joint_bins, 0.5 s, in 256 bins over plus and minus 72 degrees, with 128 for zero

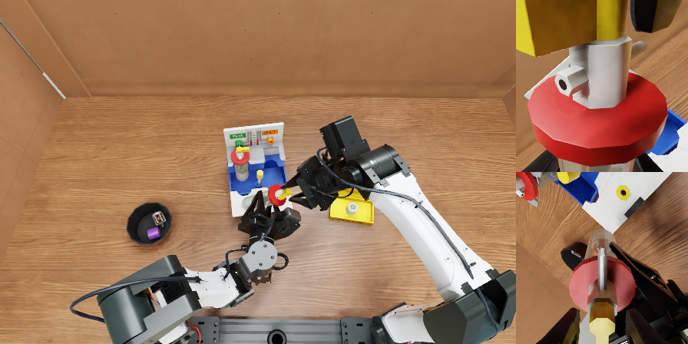R joints 26 88 83 -60 -31 78, 282 -19 250, 10 63 -77, -68 -52 -51, 32. L joints -58 89 20 64 -53 35, 291 37 184, 99 -9 -7, -11 -76 -64, 38. Camera -18 47 923, 46 1 -89, 1 -100 -1

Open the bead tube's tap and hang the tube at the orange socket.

128 127 127 129 128 129 65 128 128 128 128 128 128 75
